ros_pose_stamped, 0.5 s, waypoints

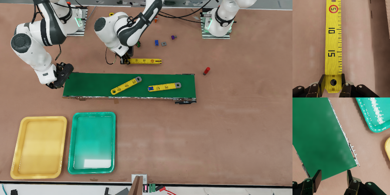R 489 -420 163, -1 1 -100, 90 -43 -1, 53. L 280 -93 38, -2 30 -95, 100 0 -2, 34. Camera 865 19 1036, -32 1 -95, -1 100 1
right_pose: {position: {x: 0.4893, y: -0.4198, z: 0.1626}, orientation: {x: -0.845, y: -0.535, z: 0.001, w: 0.004}}
right_gripper: {position: 0.0527}
left_pose: {position: {x: 0.2803, y: -0.0928, z: 0.0385}, orientation: {x: -0.700, y: -0.698, z: -0.100, w: 0.117}}
left_gripper: {position: 0.0339}

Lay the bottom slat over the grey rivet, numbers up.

right_pose: {position: {x: 0.4894, y: -0.4197, z: 0.1627}, orientation: {x: -0.845, y: -0.535, z: 0.001, w: 0.003}}
left_pose: {position: {x: 0.2828, y: -0.0960, z: 0.0337}, orientation: {x: -0.702, y: -0.694, z: -0.110, w: 0.111}}
left_gripper: {position: 0.0000}
